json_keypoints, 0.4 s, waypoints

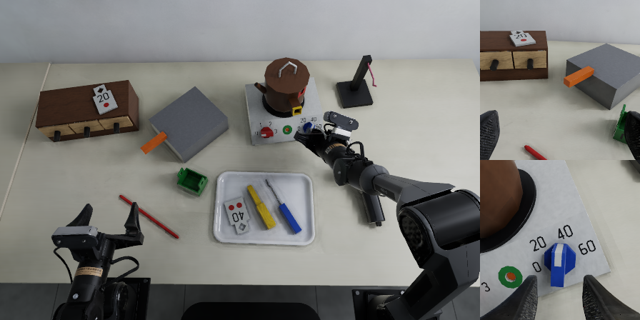R 437 -164 71, 74 18 -64, -9 -92 -37, 36. L 178 309 175, 96 5 -27, 6 -100 3, 98. Camera 0 -1 855, 41 5 -91, 5 -100 -3
{"right": {"points": [347.5, -186.3, 147.8, 439.4, -138.6, 80.9, 434.1, -190.3, 60.2]}, "left": {"points": [62.3, 302.4, 207.2, 181.5, 249.9, 176.7, 174.0, 367.9, 173.6]}}

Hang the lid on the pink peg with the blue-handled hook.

{"right": {"points": [223.3, -138.3, 188.1, 303.0, -72.5, 119.6, 314.2, -131.2, 104.2]}}
